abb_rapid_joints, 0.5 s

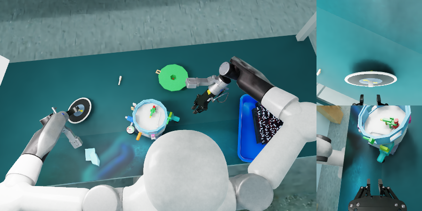R joints 106 45 -126 -80 62 16 72, 386 -146 183, -32 54 -77, 94 7 -34, 20. L joints -95 81 123 -88 55 -23 -16, 471 469 92, 55 -6 -84, -31 91 -27, 32. Camera 8 51 1260, 36 -2 -93, -9 -100 -1
T_ROB_R: MoveAbsJ [106.0,44.6,-125.7,-80.1,62.4,15.9,72.2], vmax, fine, tool0;
T_ROB_R: g_MoveTo 19.7;
T_ROB_L: MoveAbsJ [-95.3,80.5,122.5,-87.6,54.8,-22.6,-16.3], vmax, fine, tool0;
T_ROB_L: g_MoveTo 32.0;

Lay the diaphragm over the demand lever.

T_ROB_R: g_MoveTo 20.3;
T_ROB_L: MoveAbsJ [-93.2,78.0,123.4,-85.2,54.3,-20.5,-14.5], vmax, fine, tool0;
T_ROB_L: g_MoveTo 33.1;
